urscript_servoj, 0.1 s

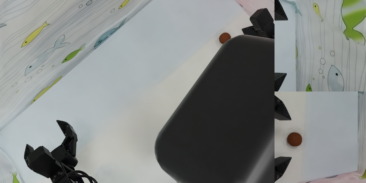R joints 55 -29 -5 -99 -34 7 -2, 118 -411 72, 53 -5 -85, -9 -100 0, 78. L joints 30 11 0 -113 6 21 -5, 373 229 176, 80 -14 -58, -16 -99 1, 103. Camera 147 65 1111, 10 -11 -99, -75 -66 0
servoj([0.9524, -0.5082, -0.0932, -1.7314, -0.5877, 0.1249, -0.0345]) # right
rq_move(61) # right
servoj([0.5235, 0.1918, -0.0002, -1.9671, 0.1110, 0.3682, -0.0893]) # left
rq_move(0) # left

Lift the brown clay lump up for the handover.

servoj([0.9505, -0.5105, -0.0950, -1.7290, -0.5895, 0.1256, -0.0333]) # right
rq_move(62) # right
